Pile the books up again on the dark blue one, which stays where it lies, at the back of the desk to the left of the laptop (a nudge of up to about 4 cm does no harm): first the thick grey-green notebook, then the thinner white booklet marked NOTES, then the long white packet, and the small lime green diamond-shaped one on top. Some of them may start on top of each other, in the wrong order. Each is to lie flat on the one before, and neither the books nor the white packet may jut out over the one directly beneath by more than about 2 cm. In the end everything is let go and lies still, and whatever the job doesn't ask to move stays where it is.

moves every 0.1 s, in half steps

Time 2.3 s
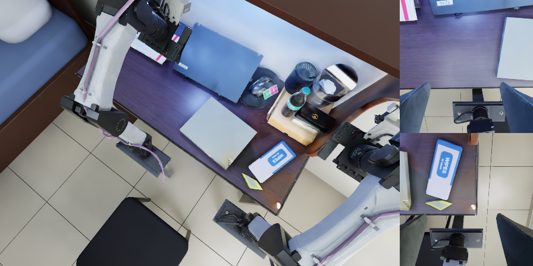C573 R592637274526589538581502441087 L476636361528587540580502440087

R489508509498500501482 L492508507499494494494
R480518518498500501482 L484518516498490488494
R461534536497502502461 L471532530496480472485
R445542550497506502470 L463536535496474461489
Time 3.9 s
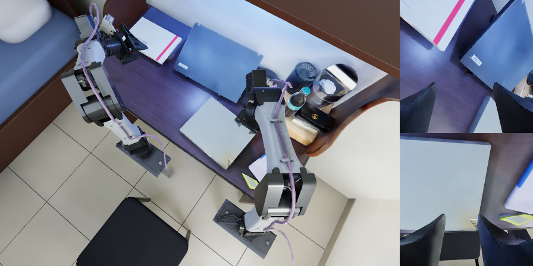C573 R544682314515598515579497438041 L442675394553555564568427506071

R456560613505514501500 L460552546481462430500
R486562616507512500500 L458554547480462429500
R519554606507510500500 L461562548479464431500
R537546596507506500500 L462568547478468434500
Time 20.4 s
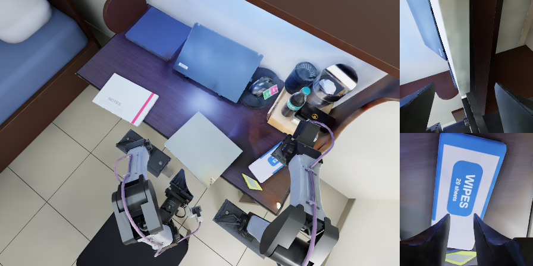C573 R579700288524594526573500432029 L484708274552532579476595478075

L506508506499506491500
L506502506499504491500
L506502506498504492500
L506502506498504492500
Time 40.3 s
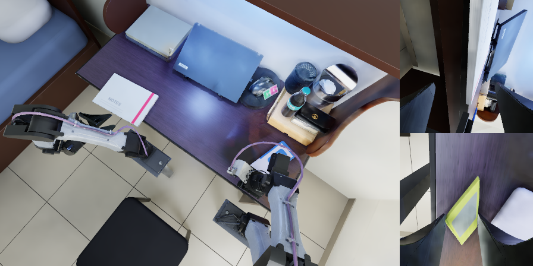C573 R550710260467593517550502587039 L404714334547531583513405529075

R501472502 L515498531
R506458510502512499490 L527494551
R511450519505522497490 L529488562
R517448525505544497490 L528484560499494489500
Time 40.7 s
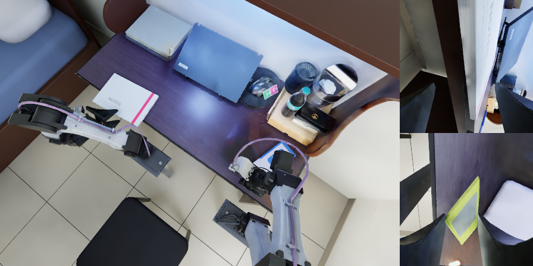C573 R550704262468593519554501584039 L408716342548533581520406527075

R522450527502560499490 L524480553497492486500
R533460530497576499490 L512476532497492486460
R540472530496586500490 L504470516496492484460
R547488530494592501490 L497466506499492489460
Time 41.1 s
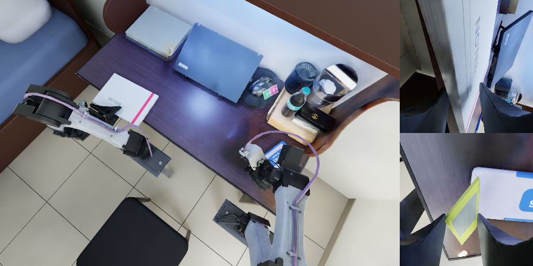C573 R555698269476592531579500562039 L411713347548533581517405528032

R554498534494596501490 L498464504498494492465
R556504530492598502490 L500456504499496494473
R556504530494598501490 L498454504499498498482
R557504532496598500490 L502442512494498501484
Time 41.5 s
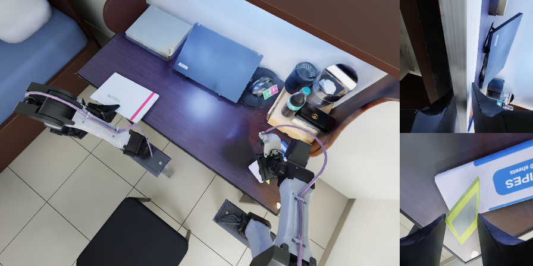C573 R562698275489593536596501526039 L411707347547531583514405527016

R558504533496598500490 L506432519489498504485
R560504532496600500490 L512418532479500507487
R563502533497600499490 L518412540472498507489
R560502532498598497490 L520408544469494502489
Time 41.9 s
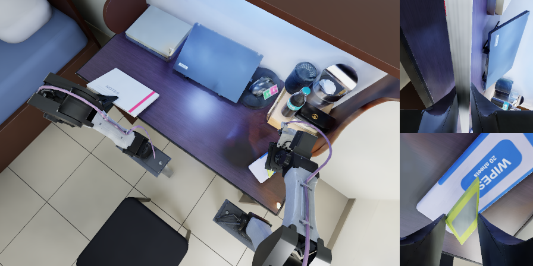C573 R570699282504594535598502481039 L413696352546542578527409532012

R560500532498596497490 L521404545469488495489
R555506528500584496490 L515420538475486489490
R552508526501572495490 L502430536481486490490
R542524522500552493490 L490446527491486492490
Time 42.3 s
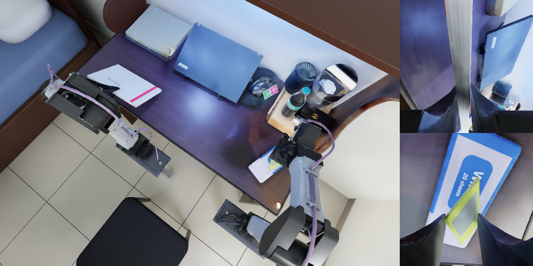C573 R577700287516594529583502445039 L417687356544555571529416546012

R537538525500534493490 L490458519498490492490
R527540515499522494490 L490464515503492494490
R518534503497514495490 L490464515507494496490
R512520498499512494490 L491464517508496498490
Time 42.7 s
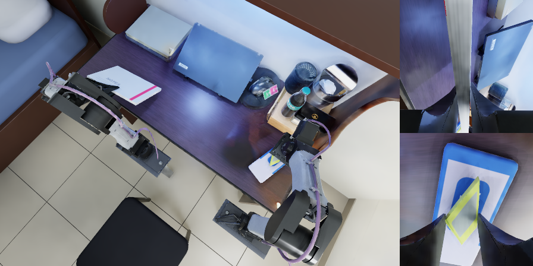C573 R581706292521594528577502436039 L417686357543557570526418551012

R509514492497510495490 L491464517508496498490
R506512487495508496490 L494468513508498498490
R506512487495508496490 L497476511508498498490
R506512487495508496490 L501486506505500497490
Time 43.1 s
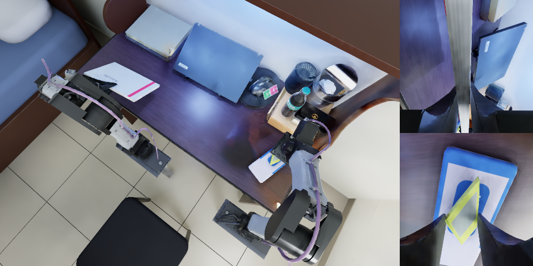C573 R581706292522593529576502435039 L416682359542555572525417549012

R506512487495508496490 L501492502
R504512486496506498490 L498496501
R500512488
R499508491
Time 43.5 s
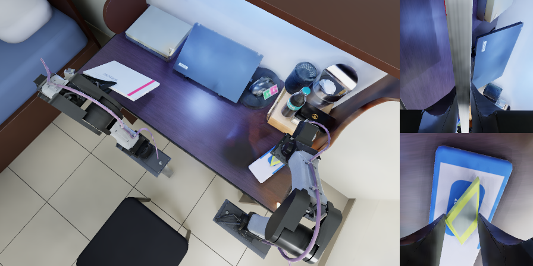C573 R582707291524594526574500433039 L416681359542554573524416548012

R500504496
hold
hold
hold
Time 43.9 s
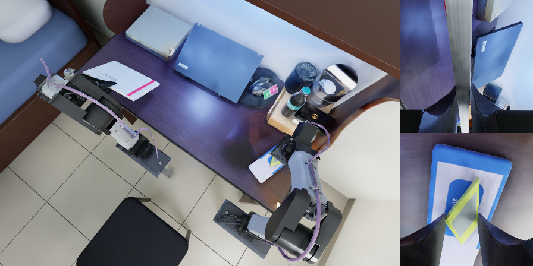C573 R582708291524594526574500433039 L416681359542554573524416549012

hold
L502500515
R498502501 L505494529
R498502501500498500525 L513484559
R498500501500498500525 L515476583
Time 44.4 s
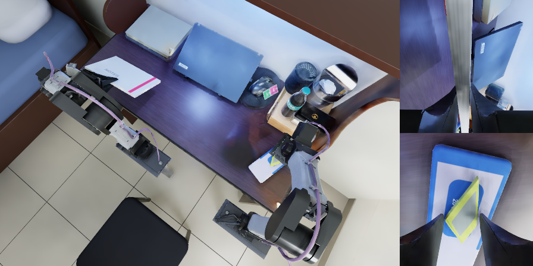C573 R582708291524594526574500433045 L417680363543554572528416546012

R498500501500498500517 L520468608494494494490
L524464622491490489490
R497484499 L524468631488486486490
R496468498 L523476632485484486490
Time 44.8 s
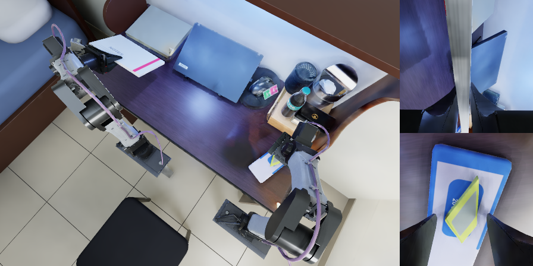C573 R581708290523594525574500433063 L423672386545551573531414541012

R496434489 L522486630484484488490
R501394490509500495500 L521490629488486491490
R512360477519502489500 L523500625489486493490
R519350452522504485500 L526508619493488495490
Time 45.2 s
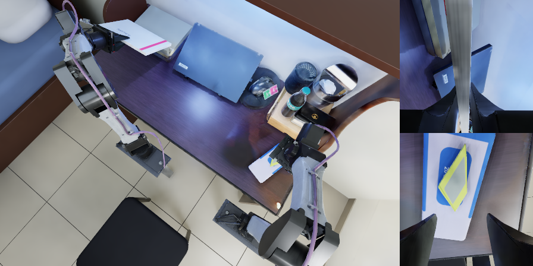C573 R580696282523595522572499431063 L429669406548551572527414543012

R535366425518514487500 L531518611495490496490
R550380414516520488500 L532524604498490497490
R569400407511530491500 L534530596500492496490
R580412406509536492500 L535532589501492497490
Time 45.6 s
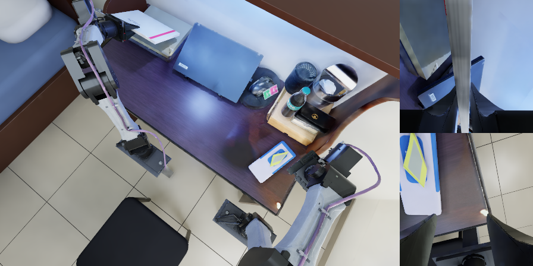C573 R589680264530593520557499418063 L438672422551549571526413541012

R584422401508540493500 L525528571499492498490
R580428394507542492500 L515522558500490500490
R569434387507546492500 L501512541501488502490
R559440381505548493500 L489506529502488503490
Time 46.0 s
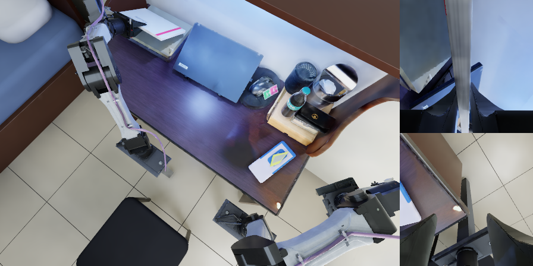C573 R602671243537592510528499404063 L442675427552548570525412541012

R542448377504550495500 L485504522500488504490
R532454375502552496500 L485504522500490504490
R522460386502548496500 L485504522500490504490
R518462395501544495500 L486506520500490504490
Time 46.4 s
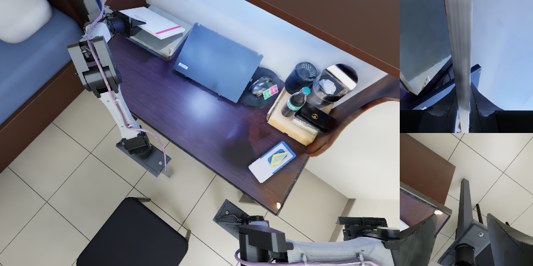C573 R608667221539592496494499400063 L442674429551548571524412541012

R514466423501530495500 L490510515499490503490
R510470446502520496500 L493508511499494503490
R507476475502508496500 L498506504
R505480493
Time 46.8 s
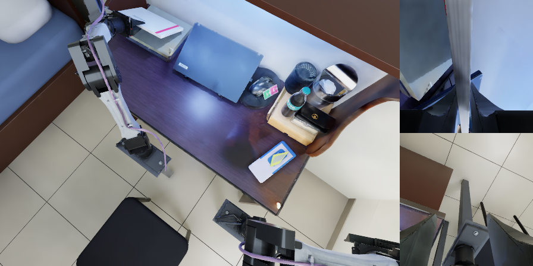C573 R609665211538592491480499402063 L440676430548549573524413543012

R506480503501496495500
R505480504501496495500
R505480504501496495500
R505480504501496495500
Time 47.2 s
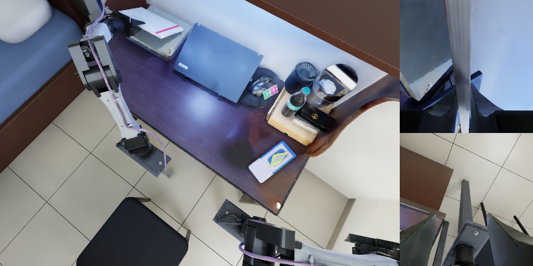C573 R609664211538592492480499402063 L441676430548549573524413543012

R504484502
R503490501
R501494502
R500496500
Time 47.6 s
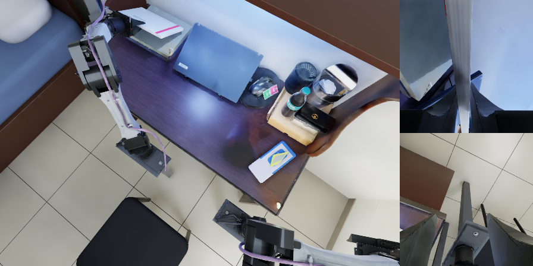C573 R609663212540591493481500402063 L441676430548549573524413543012

hold
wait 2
L508508509503500498490
L514518520505500497490
L523538528506500494490
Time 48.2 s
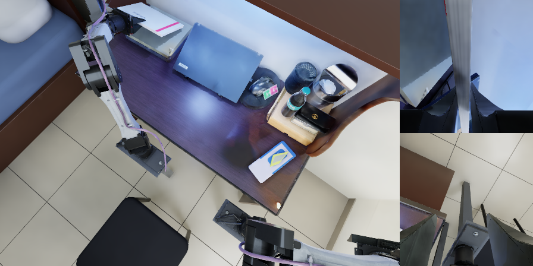C573 R609663212540591493481500402063 L441674434548544576525410537012

L529560530502500492490
L526570522499500491490
L520574511496498489490
L512570500494498490490
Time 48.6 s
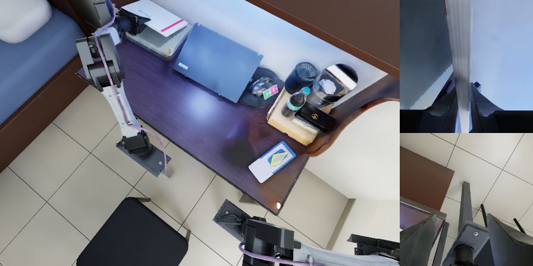C573 R609663212540591493481500402063 L445680440549537578524407529012

L508566493494498490490
L505562488489498493490
L505558485484498496490
L503556485475498505514
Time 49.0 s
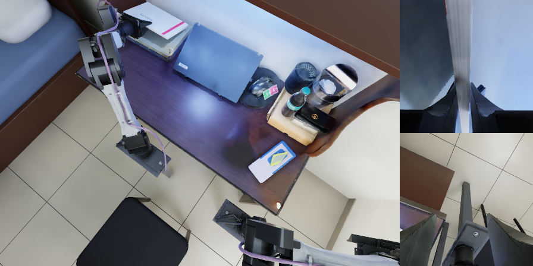C573 R609663212540591493481500402063 L446685440550538578521408531013

L503558485468498512500
L499550494470498520520
L494542506476498527508
L487546498478496526513
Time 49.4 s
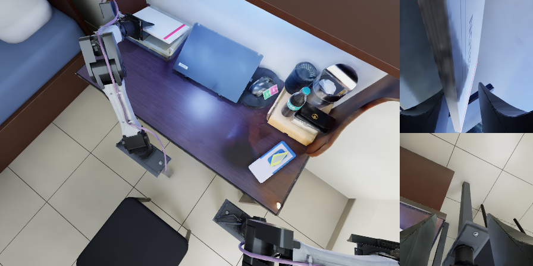C573 R609663212540591493481500402063 L447688437549553570526415546035

L481552490479496524508
L475550480485496518509
L470542476492496514500
L468538468493496511500
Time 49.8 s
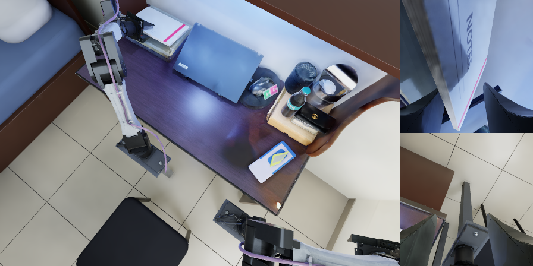C573 R609663212540591493481500402063 L447690436546558567531418549045

L465538460492496509500
L461530451493496508500
L456516447495496507500
L457502449500496507500
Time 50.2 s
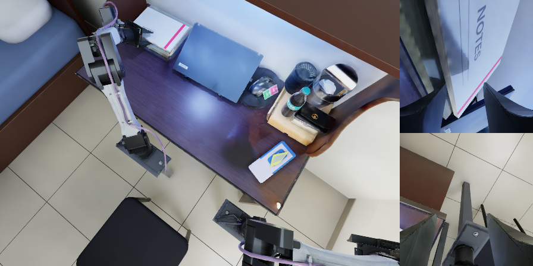C573 R609663212540591493481500402063 L443696431546561565531421553046

L461492451501496506500
L470496460500498507500
L479512468497498506500
L486524471494498506500
